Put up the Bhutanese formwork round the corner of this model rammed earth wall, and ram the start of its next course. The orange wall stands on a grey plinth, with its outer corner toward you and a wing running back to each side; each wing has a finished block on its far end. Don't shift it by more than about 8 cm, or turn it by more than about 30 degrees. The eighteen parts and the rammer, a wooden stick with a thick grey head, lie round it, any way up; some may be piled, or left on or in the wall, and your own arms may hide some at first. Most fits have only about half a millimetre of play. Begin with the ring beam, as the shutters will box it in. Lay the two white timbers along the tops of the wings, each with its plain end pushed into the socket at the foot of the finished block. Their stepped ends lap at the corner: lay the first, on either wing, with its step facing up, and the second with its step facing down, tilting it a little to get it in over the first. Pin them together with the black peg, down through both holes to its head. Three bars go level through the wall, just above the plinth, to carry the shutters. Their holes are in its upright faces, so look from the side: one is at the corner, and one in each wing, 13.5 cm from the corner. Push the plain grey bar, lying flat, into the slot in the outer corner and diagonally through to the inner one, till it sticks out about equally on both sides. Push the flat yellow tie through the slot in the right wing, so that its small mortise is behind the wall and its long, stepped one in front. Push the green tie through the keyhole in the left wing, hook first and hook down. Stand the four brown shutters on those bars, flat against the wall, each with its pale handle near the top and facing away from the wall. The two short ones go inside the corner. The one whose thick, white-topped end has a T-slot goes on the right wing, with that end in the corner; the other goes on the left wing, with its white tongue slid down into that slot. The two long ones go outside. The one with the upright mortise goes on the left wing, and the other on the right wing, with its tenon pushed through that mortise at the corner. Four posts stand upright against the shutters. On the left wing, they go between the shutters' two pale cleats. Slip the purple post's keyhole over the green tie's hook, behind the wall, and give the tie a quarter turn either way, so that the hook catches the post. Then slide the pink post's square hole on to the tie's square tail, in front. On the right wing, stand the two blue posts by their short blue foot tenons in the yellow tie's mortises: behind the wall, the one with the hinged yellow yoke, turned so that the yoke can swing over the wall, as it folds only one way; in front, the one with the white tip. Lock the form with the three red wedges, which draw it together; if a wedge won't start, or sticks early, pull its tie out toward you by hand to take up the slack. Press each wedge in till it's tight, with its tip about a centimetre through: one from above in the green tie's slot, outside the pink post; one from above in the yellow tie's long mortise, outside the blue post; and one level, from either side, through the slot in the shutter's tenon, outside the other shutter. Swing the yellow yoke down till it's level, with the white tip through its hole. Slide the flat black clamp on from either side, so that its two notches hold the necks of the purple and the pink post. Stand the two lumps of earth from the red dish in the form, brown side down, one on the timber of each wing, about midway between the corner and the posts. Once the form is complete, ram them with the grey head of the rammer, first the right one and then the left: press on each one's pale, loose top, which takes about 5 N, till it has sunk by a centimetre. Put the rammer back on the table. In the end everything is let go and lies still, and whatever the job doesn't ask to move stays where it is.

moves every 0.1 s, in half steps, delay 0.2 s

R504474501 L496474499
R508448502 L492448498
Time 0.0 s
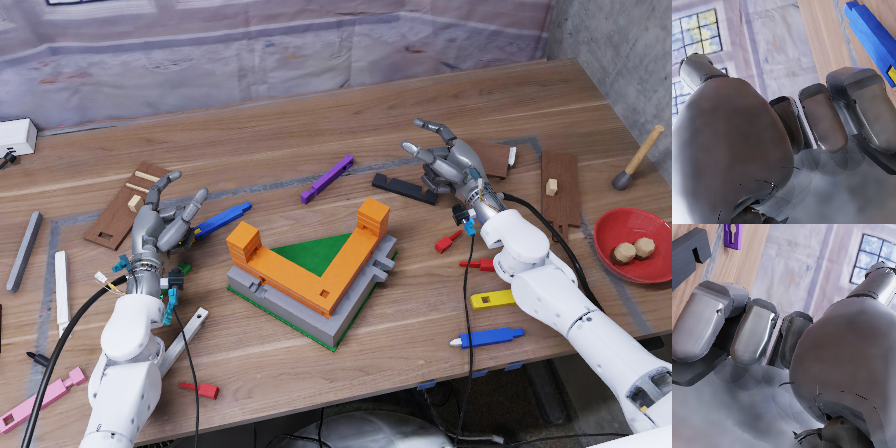C556 R536685416407490535471459413096e605661282 L440689389569482570442543569095e436662241

R514414503 L487418495
R514400503 L487406493
R522404493510494492500 L482410481504506511500
R530414485516488485500 L474420471507510522500
